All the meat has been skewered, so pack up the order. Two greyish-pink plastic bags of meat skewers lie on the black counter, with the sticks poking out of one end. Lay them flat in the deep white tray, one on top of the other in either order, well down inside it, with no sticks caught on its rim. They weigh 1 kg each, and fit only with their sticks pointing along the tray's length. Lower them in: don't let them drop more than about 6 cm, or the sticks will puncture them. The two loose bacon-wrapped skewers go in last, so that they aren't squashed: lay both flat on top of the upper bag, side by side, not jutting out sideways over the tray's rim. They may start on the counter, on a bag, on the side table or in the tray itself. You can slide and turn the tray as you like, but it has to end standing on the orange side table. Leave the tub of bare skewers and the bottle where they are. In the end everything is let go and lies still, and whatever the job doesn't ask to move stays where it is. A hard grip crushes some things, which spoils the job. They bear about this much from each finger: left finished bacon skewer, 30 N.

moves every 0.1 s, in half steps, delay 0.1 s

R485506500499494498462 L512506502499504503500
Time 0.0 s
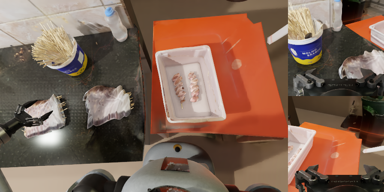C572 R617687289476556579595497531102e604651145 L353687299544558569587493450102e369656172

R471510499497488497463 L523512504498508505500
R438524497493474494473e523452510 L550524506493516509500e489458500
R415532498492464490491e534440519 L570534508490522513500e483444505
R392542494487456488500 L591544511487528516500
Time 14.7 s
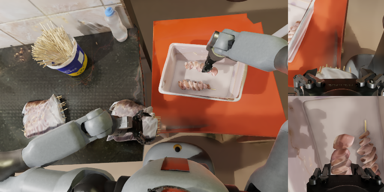C572 R536748351486599505458499409044e584611289 L474720273557582504511497401101e353635227

R510388487503524501490
R516400481503524503490e510412451
R541430462502524504490e513418447
R566452450502524499490
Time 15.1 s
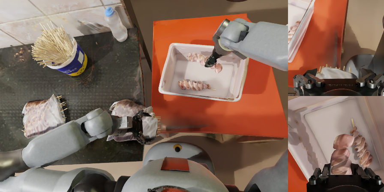C572 R539727349486599509442499419044e590596279 L474720273557582504511497401101e353635227

R583478432500528500490
R583488423500528500490e541454431
R584492419501528502490e528448430
R587490422500526500490
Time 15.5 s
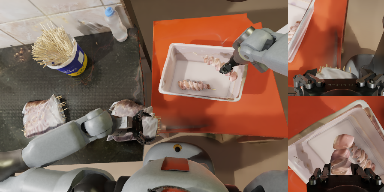C572 R556723336488599513427500432044e599586266 L474720273557582504511497401101e353635228

R590496423498526501490 L507502512501502502493
R586500424501528502490 L514504524501502502493
R585504422501528502490e526474427 L525508550502504506486
R581508422499526503490e514472434 L535510566503506507486
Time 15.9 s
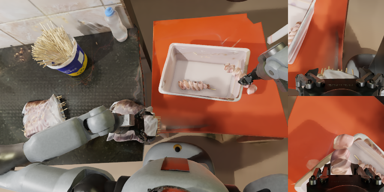C572 R577723320491598515413500450044e609582248 L477721277555583503509497400093e357631240

R588508424500526500490 L541512580504508509486
R587510426501526502490 L543514586504506509486
R579518429501524502490 L544514592504506509488e580442623
R575522435501524502490e515496451 L546514592502506510492e591438612
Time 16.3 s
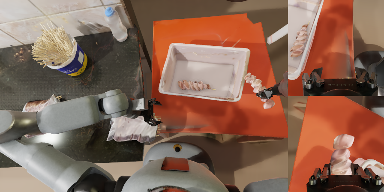C572 R593725307494598516406500465044e614580237 L486723290551586501504499400076e367624263

R553546450501518502490e515512483 L542514598505506511500
R540566465501512502490 L545514594504506509500
R517594478499506503490 L548512591504506509500e597460575
R508608493 L548512593504506509500e605454568
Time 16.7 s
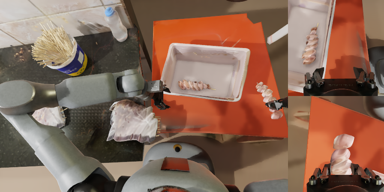C572 R604736298495598518403500475044e618585233 L496725308545589500498501400071e385615282

R498612501 L543512597505506511500
R499612503 L543514597504504509500
R498598501 L544512588503504507500
R498586501 L540510583503504507500e595478533
